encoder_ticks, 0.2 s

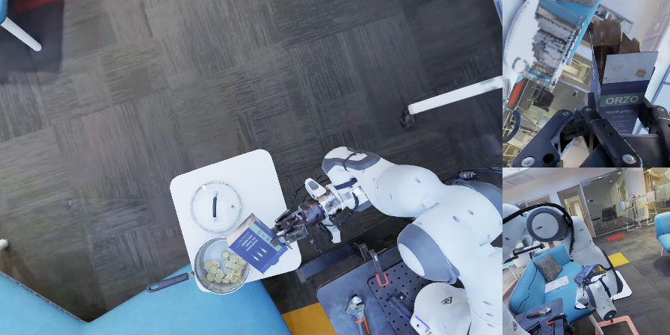R joints 0 57 6 -119 90 92 -114, 407 316 166, -5 100 3, -44 -5 90, 44. Camera 555 303 1391, 5 -3 -100, -49 -87 0
2052,2700,2111,690,3076,3096,754,44

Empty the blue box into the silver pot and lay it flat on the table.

2025,2724,2078,683,3042,3072,841,43
